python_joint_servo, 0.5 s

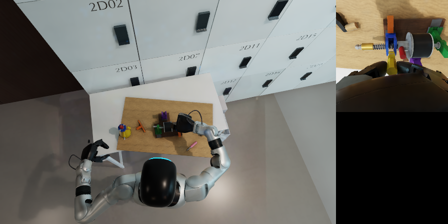R joints -46 -47 33 11 -73 -51 -18, 331 -70 144, 34 10 -93, -19 98 4, 11, tips -26 77 133, -25 94 125, -55 42 57. L joints 56 56 33 -16 -18 -6 -13, 152 287 135, 21 -80 -56, 97 24 3, 27, tips 26 64 128, 31 100 127, 56 43 50. Camera -14 -21 1181, 36 2 -93, 8 -100 1
right.servo_j([-0.809, -0.829, 0.583, 0.196, -1.275, -0.897, -0.309])
right.gripper.move(0.011)
right.move_thumb(-0.026, 0.077, 0.133)
right.move_index(-0.025, 0.094, 0.125)
right.move_middle(-0.055, 0.042, 0.057)
left.servo_j([0.974, 0.970, 0.580, -0.281, -0.310, -0.096, -0.235])
left.gripper.move(0.027)
left.move_thumb(0.026, 0.064, 0.128)
left.move_index(0.031, 0.100, 0.127)
left.move_middle(0.056, 0.043, 0.050)

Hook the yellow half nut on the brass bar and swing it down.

right.servo_j([-0.817, -0.806, 0.602, 0.236, -1.318, -0.887, -0.351])
right.gripper.move(0.000)
left.gripper.move(0.032)
